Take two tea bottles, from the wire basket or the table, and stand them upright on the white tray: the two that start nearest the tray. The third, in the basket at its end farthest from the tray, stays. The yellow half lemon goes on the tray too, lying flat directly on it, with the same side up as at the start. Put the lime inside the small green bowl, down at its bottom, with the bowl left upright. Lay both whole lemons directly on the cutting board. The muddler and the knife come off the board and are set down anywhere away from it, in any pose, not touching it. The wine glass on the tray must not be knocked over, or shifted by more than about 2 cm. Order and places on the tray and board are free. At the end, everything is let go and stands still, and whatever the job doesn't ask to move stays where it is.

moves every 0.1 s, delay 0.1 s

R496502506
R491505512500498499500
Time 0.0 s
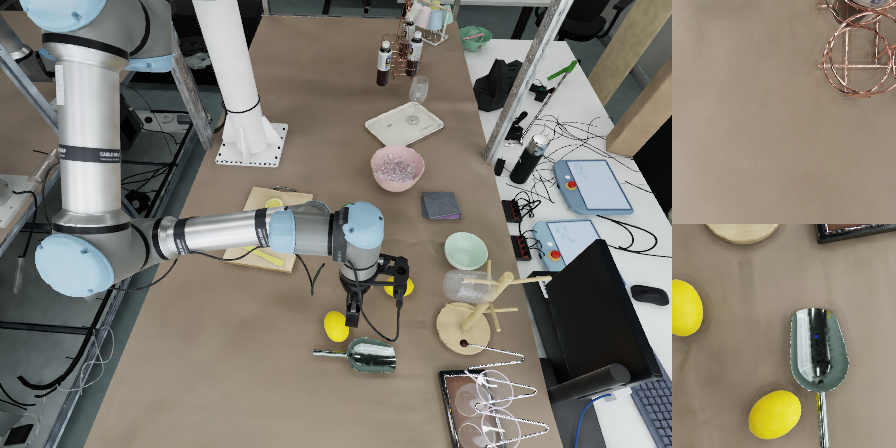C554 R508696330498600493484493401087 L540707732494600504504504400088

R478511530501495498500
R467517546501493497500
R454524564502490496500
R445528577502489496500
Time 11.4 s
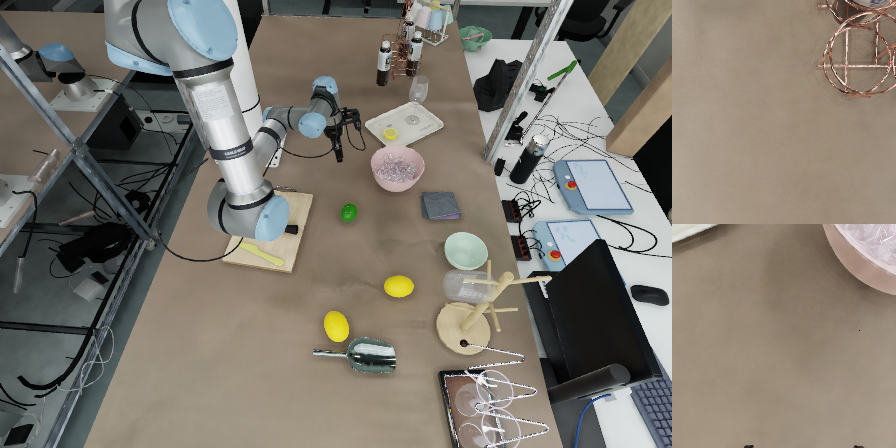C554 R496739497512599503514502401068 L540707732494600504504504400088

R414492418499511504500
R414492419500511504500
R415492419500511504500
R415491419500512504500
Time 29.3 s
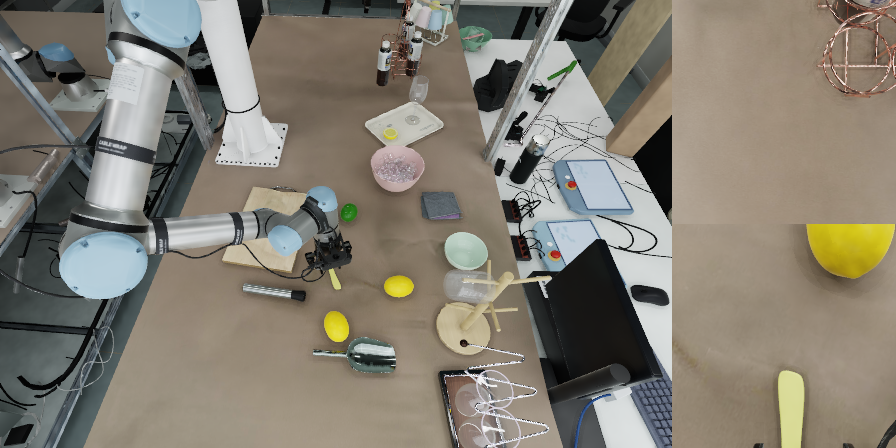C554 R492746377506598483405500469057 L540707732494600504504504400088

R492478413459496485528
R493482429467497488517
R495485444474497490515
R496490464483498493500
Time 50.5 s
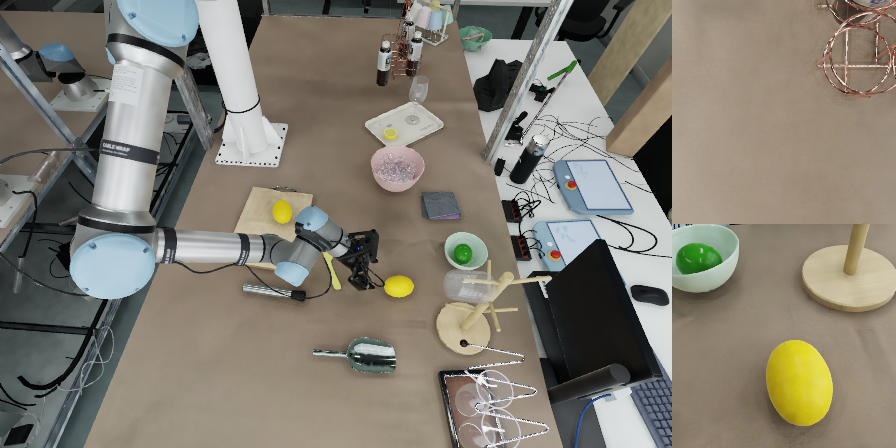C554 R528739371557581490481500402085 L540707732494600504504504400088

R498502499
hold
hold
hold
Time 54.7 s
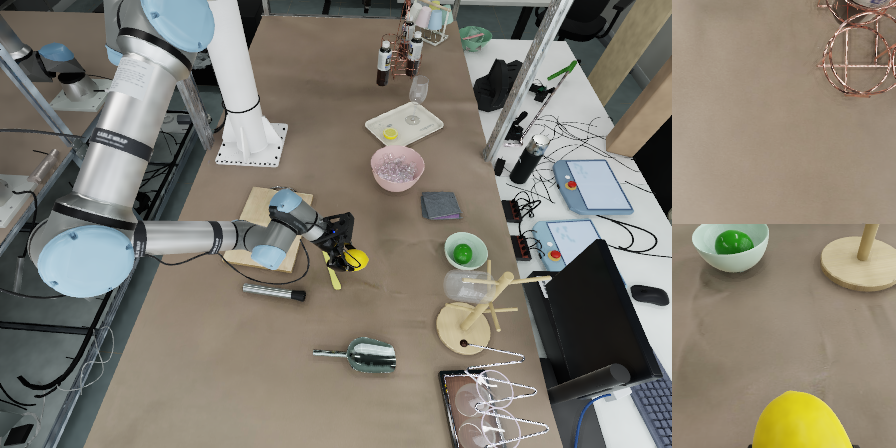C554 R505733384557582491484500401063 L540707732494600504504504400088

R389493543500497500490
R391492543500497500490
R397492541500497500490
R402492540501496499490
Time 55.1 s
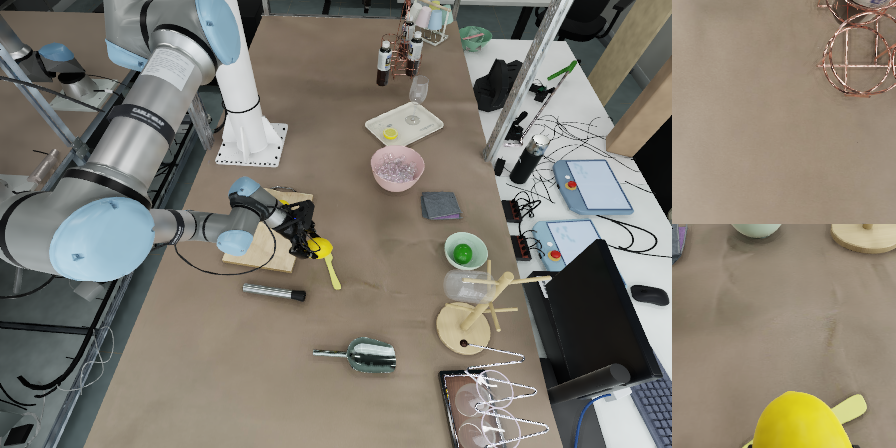C554 R478733394557582491486499401063 L540707732494600504504504400088

R410493538501496499490
R416495536502496499490
R429507532502496499490
R439519528502497499490
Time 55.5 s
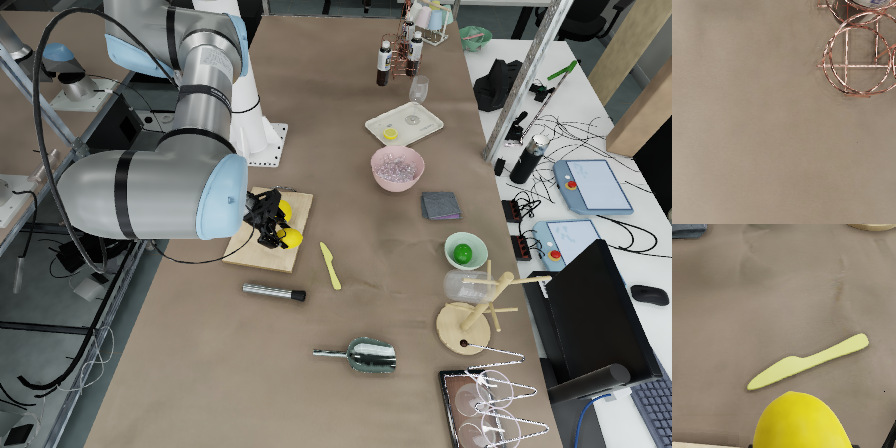C554 R459732402557582492487499401063 L540707732494600504504504400088

R457532520501497500490
R472541514
R483539509
R491535505
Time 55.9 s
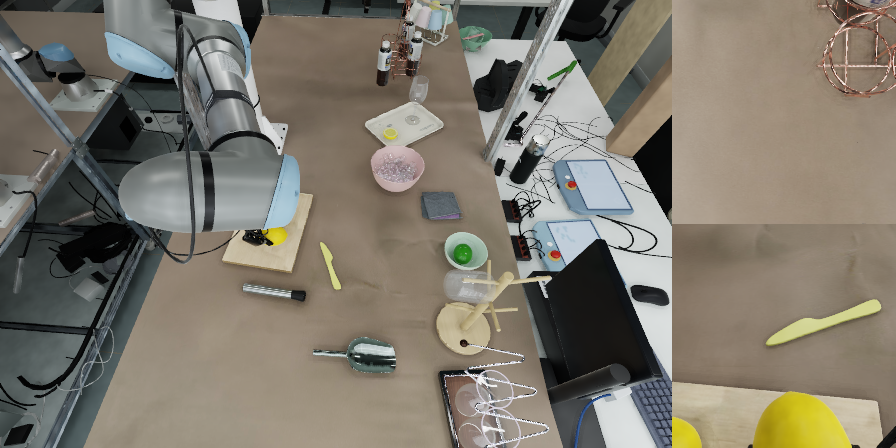C554 R447740408557582494490499401063 L540707732494600504504504400088

R496524503
R498515502
R499508502501500500525
R500503502501500500525
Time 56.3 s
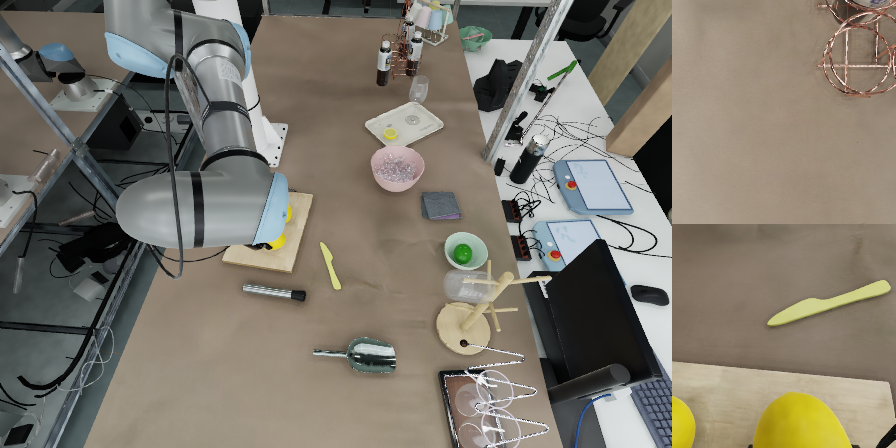C554 R446746408557582494490499400063 L540707732494600504504504400088

R500501501501500500525
R500500501501500500525
R500500501500500500515
hold
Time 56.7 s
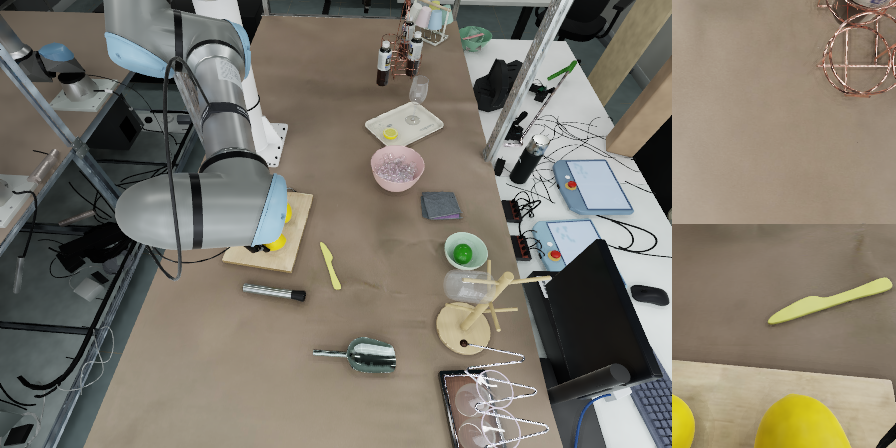C554 R446746408557582494490500400087 L540707732494600504504504400088

hold
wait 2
R498491500
R497483501
R497463500
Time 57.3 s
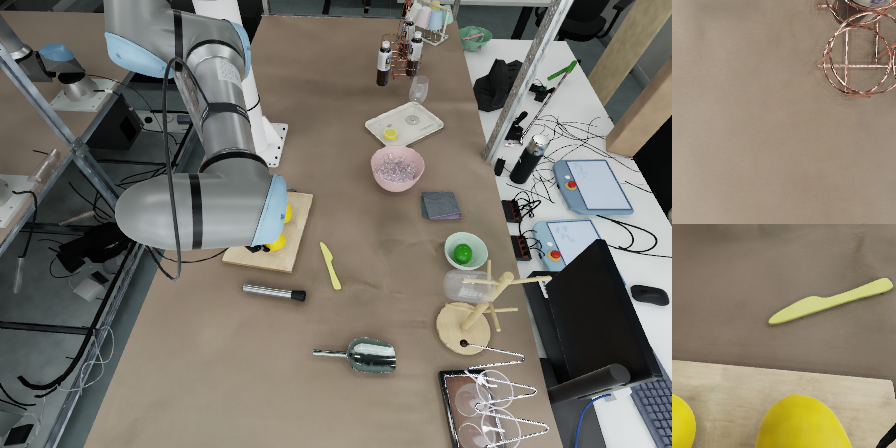C554 R446745409557582494490500400087 L540707732494600504504504400088

R498446500
R509442499501500504500
R519444499501500509500
R530452499501500512500
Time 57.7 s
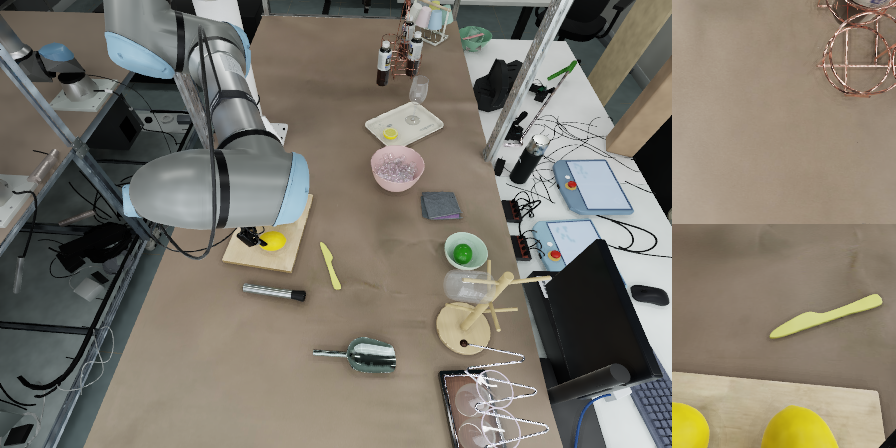C554 R446733408556583494490500401087 L540707732494600504504504400088

R537460498502500514500
R542464498502500515500
R545466498503499516500
R548467499503499516500
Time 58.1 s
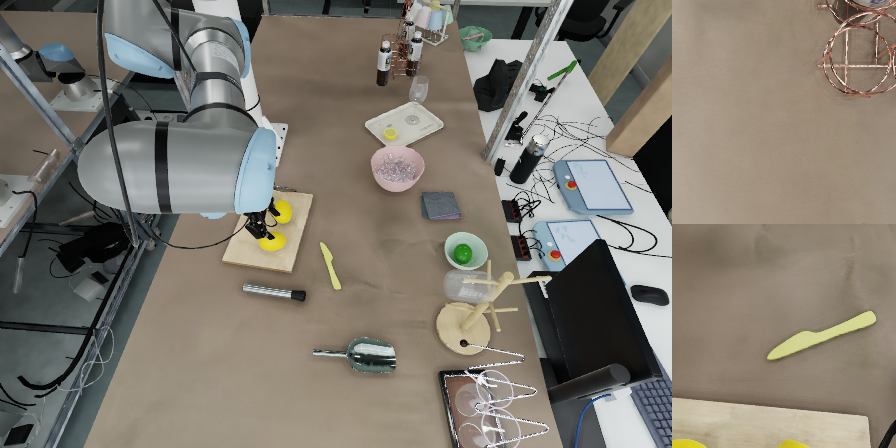C554 R455724407545589493488498401087 L540707732494600504504504400088

R550467500503498516500
R554465500504498517500
R557463500504498518500
R552465500504499516500
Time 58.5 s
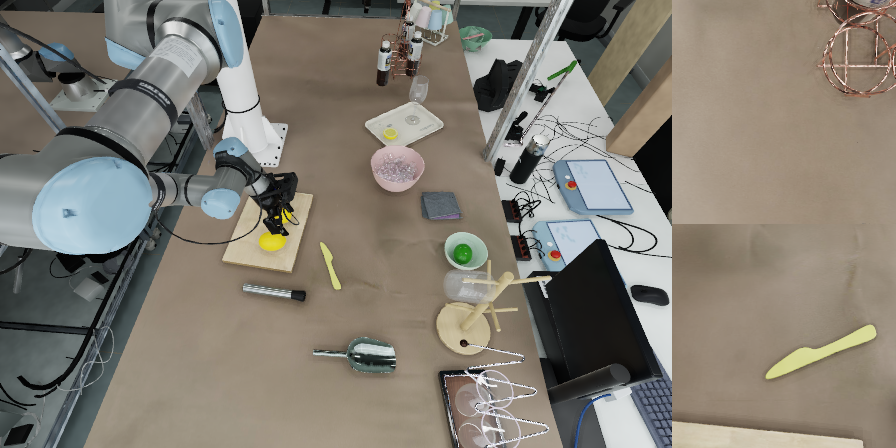C554 R467717405532595495489498401087 L540707732494600504504504400088

R546468500503499514500
R533476500503499510500
R521484500502500506500
R512491501501500503500
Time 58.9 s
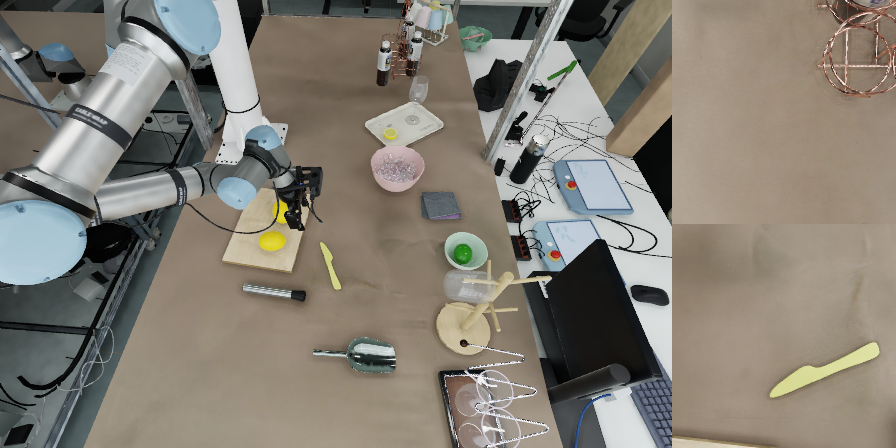C554 R477710405521598497490499401087 L540707732494600504504504400088

R506496500
R502498500
hold
hold
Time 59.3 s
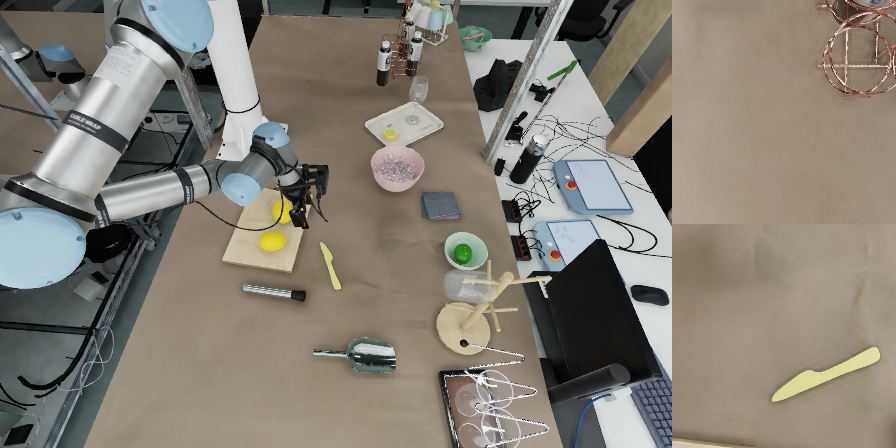C554 R478709405520598498490500401087 L540707732494600504504504400088

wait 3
L501499493
L502498487500501498500
L504495467500502496500
L506492449499503493500
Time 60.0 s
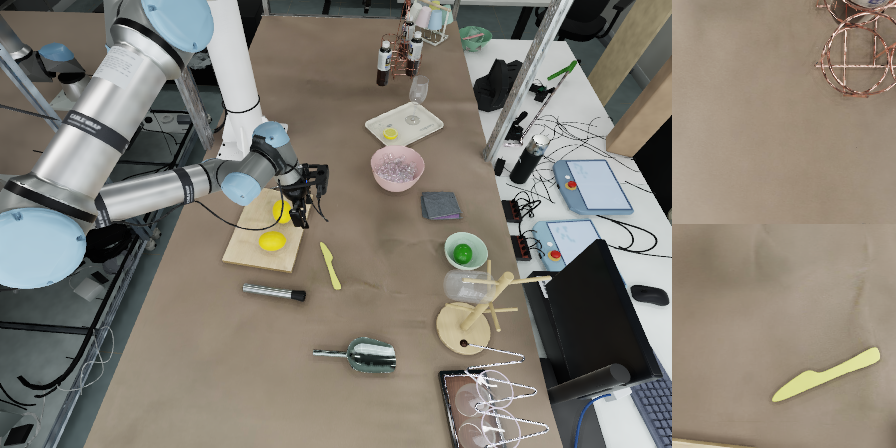C554 R478709405520598498490500401087 L540707730494600504503504400088

L508489429499504490492
L510487413498504488492
L511485402498505487487
L512484396498505486487
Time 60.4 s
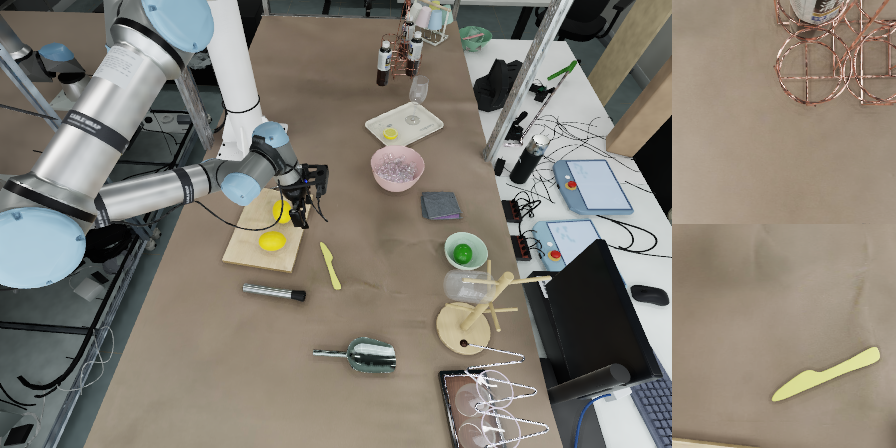C554 R478709405520598498490500401087 L542704712503600503500503400081

L512483393498506486489
L512483391498506486491
L512482390498506486491
L512482390498506486492
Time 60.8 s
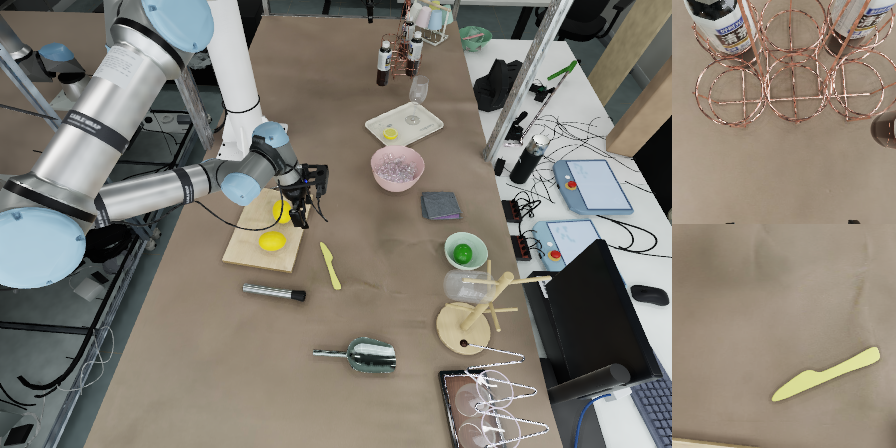C554 R478709405520598498490500401087 L545701687514599501496501400071

L511483396498505486492
L511484402498505487493
L509487421498504490495
L507489438499503492500
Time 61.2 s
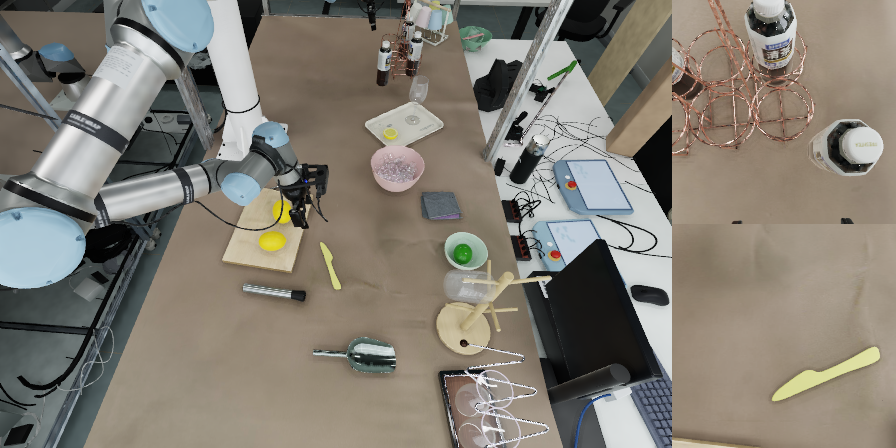C554 R478709405520598498490500401087 L547697663525597498492501400064

L504493460499502495500
L502495476499501497500
L501498487
L500499493
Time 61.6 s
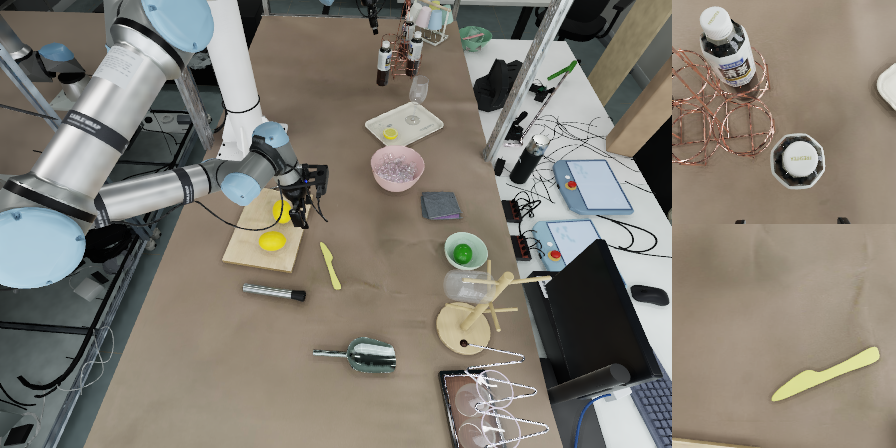C554 R478709405520598498490500401087 L548695654529596497490500400063

L500499496
L500499498
hold
hold
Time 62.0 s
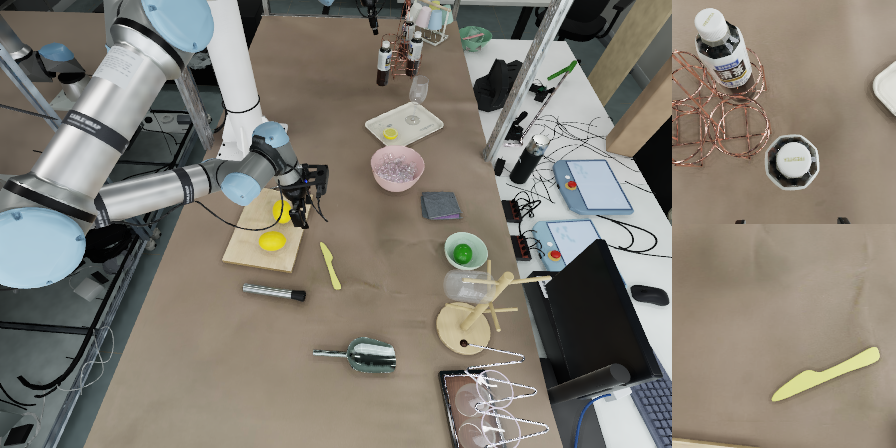C554 R478709405520598498490500401087 L547695653529596497490500400063

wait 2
L508503498
L516507497
L529520495
L539532493
L537538494
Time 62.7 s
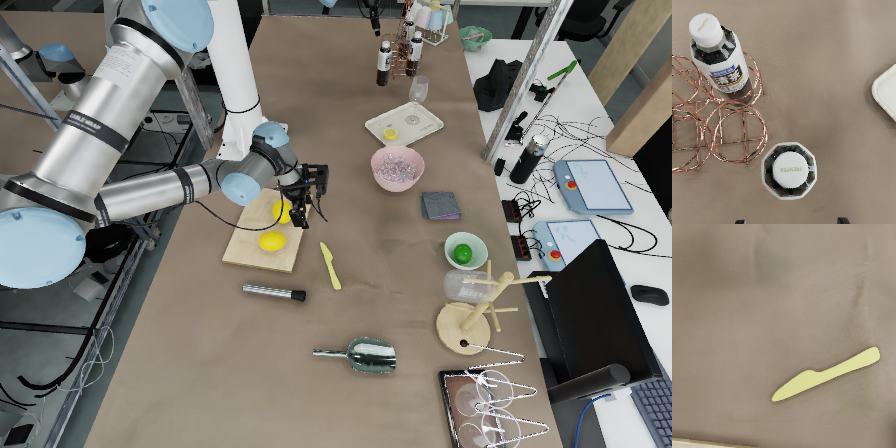C554 R478709405520598498490500401087 L552697651529596497490500401063

L531542495
L522538497
L515534499
L510524500
